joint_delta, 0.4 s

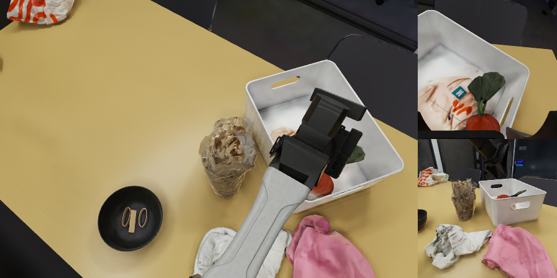R joints -3 115 121 -50 16 -5, 508 -77 252, 68 -31 -66, -19 -95 25, 55. Camera 157 4 863, 39 24 -89, 51 -86 -1

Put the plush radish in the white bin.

R509470474493516508499
